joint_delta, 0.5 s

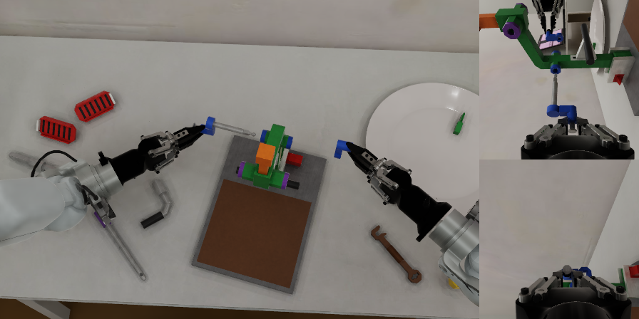R joints -8 28 -71 82 149 -10 -45, 561 -158 196, 66 75 -2, 3 -5 -100, 16. L joints -11 -58 114 -58 7 -14 -68, 603 113 140, 56 -83 0, 0 0 -100, 16. Camera 113 -1 1092, 42 3 -91, 8 -100 0

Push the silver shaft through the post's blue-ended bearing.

R456498544521512506501484 L505507483498512500508484
